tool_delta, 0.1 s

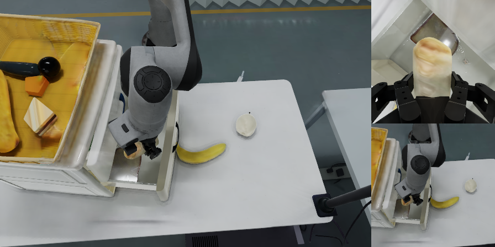R -126 674 289, -21 98 5, -57 -16 81, 53. Camera 865, 0 88 47, 100 -1 0

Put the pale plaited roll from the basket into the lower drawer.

R511497566497508502460
